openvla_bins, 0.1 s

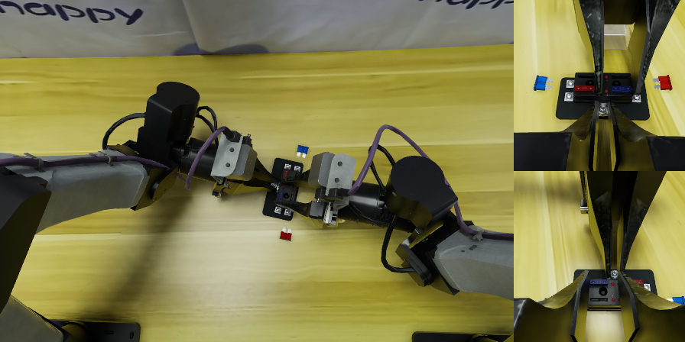R 42 34 567, -95 -16 28, 23 -95 22, 30. L 24 21 593, 95 26 15, -22 95 -23, 10. Camera 605, -2 -23 -97

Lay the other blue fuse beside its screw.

128 128 128 128 128 128 89 128 128 128 128 128 128 0
